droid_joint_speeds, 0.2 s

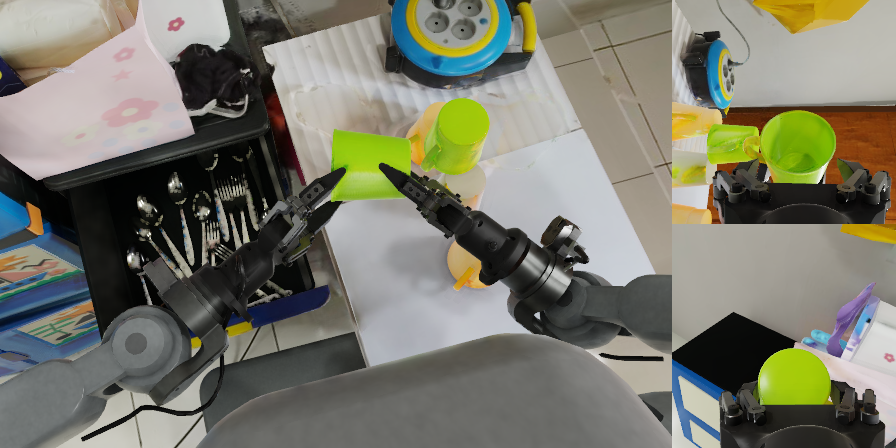R joints 56 3 -149 126 134 35 -59, 366 -147 270, 71 65 28, 48 -15 -86, 74. L joints 21 -32 47 -131 -138 -10 4, 354 -91 269, 48 -87 0, 0 0 100, 89. Camera 105 -20 982, 28 -7 -96, -25 -97 0

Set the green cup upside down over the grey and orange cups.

[0.09, 0.02, -0.10, 0.00, 0.00, 0.02, -0.01, 0.25, 0.12, 0.46, 0.00, -0.19, 0.00, 0.14, 0.28, 0.00]
